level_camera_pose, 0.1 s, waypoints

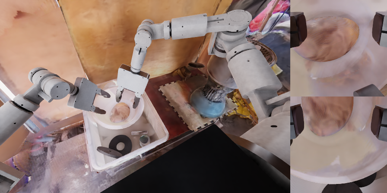R -120 642 518, -25 97 8, 92 26 -28, 101. L -272 678 535, 22 88 41, 23 -46 86, 102. Base. Head -29 48. Camera 941, 0 75 67, 100 0 0
R470661380475597508592526472101 L432670384522588541523454586102 B500500500 E500500

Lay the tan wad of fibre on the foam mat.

R471662381475597508592526472101 L432671384522589540523455586101 E502500
